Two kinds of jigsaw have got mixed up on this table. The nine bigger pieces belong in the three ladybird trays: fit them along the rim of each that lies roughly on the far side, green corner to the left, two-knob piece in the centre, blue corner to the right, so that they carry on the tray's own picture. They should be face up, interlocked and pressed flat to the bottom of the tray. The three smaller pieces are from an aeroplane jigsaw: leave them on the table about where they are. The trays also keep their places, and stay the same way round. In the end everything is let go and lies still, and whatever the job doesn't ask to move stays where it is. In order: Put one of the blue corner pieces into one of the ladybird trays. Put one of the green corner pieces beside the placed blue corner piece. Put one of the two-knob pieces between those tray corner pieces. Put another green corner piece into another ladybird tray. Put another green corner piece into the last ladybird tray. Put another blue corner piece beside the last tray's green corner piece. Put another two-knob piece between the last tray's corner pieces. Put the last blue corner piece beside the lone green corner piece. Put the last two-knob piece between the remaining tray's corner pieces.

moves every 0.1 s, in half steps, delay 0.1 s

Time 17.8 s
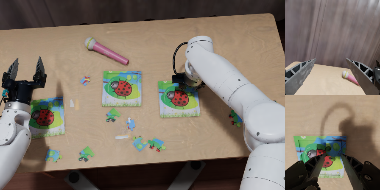C568 R545769361500600498600500505039e575674296 L410723371504498600596474495083e394695234

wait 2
R500502500
R500504500
R500508500
R500510500
R500508498
R500504498e498490504
Re498490504
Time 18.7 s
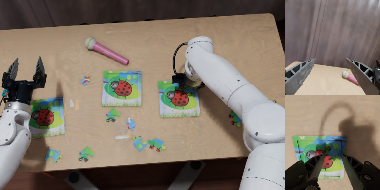C568 R545770361500600498600500504039e574675296 L410723371504498600596474495083e394695234

hold
hold
hold
hold
hold
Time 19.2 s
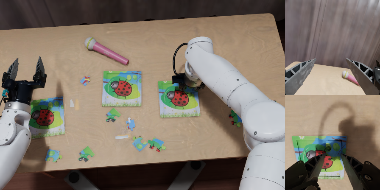C568 R545770361500600498600500505039e574674297 L410723371504498600596474495083e394695234

hold
hold
hold
R500500502
R502502504
R504502504
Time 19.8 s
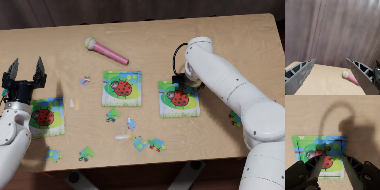C568 R545770361500600498600500505039e574673297 L410723371504498600596474495083e394695234

R504502502
R504504500
R504504500e491488505
Re493486505
R504498504
